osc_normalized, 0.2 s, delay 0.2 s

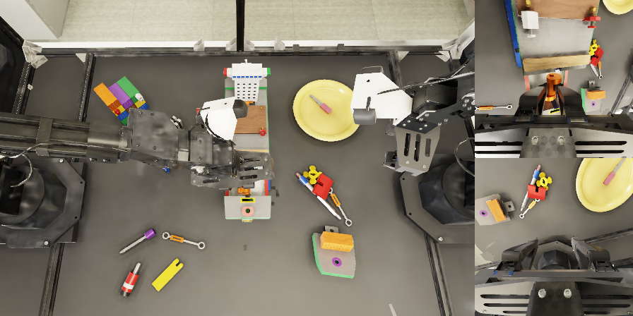R 66 -271 183, 0 1 -100, 96 -29 -1, 63. L 20 -6 108, 2 -33 -94, 0 -94 33, 13. Camera -119 9 684, 32 0 -95, -1 -100 -1

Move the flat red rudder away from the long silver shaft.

[0.000, 0.000, 0.000, 0.000, 0.000, 0.000, -0.99, -0.003, 0.000, 0.000, 0.000, 0.000, 0.000, 1.00]
